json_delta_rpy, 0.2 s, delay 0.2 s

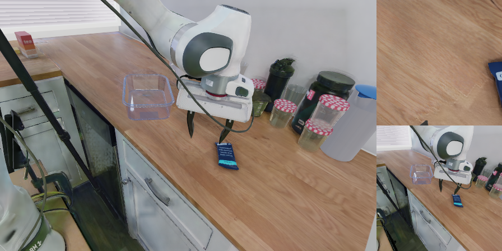R 486 -95 79, 0 2 -100, 54 -84 -2, 80. Camera 76 -365 468, 61 52 -60, 70 -71 10

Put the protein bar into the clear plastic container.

{"arm": {"position": {"x": 5.1, "y": -10.9, "z": -4.8}, "rotation": {"roll": -0.1, "pitch": 0.1, "yaw": 2.8}}}
